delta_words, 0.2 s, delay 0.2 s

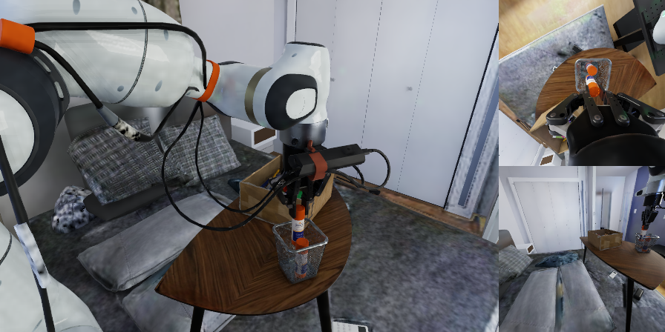R 98 409 584, 0 100 -1, -94 0 -35, 28. Camera 570, -1 45 89, 100 2 0

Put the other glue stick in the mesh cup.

R left 5 down 43 near 1 tipaway 0 close 28
